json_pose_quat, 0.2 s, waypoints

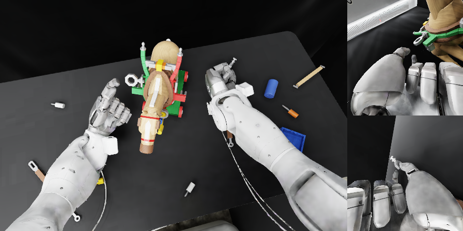R 639 -242 26, 65 -72 -25, -75 -66 -4, 19, tips -38 -87 192, -36 -111 192, -18 -80 94, 2 -81 88, 23 -81 82. L 567 131 186, 21 -63 75, 80 -33 -50, 16, tips -38 86 192, -37 110 192, -17 77 97, 3 78 91, 24 78 85. Camera 265 36 727, 33 -7 -94, -21 -98 0
{"right": {"position": [0.639, -0.242, 0.026], "rotation": [0.240, 0.715, -0.335, 0.565], "gripper": 0.019, "thumb": [-0.038, -0.087, 0.192], "index": [-0.036, -0.111, 0.192], "middle": [-0.018, -0.080, 0.094], "ring": [0.002, -0.081, 0.088], "little": [0.023, -0.081, 0.082]}, "left": {"position": [0.567, 0.131, 0.186], "rotation": [0.463, 0.068, 0.348, -0.813], "gripper": 0.016, "thumb": [-0.038, 0.086, 0.192], "index": [-0.037, 0.110, 0.192], "middle": [-0.017, 0.077, 0.097], "ring": [0.003, 0.078, 0.091], "little": [0.024, 0.078, 0.085]}}

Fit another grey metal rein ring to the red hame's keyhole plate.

{"right": {"position": [0.646, -0.246, 0.021], "rotation": [0.239, 0.714, -0.336, 0.566], "gripper": 0.015, "thumb": [-0.038, -0.088, 0.191], "index": [-0.035, -0.110, 0.192]}, "left": {"position": [0.567, 0.132, 0.186], "rotation": [0.463, 0.068, 0.348, -0.812], "gripper": 0.019, "thumb": [-0.038, 0.087, 0.192], "index": [-0.037, 0.109, 0.192]}}
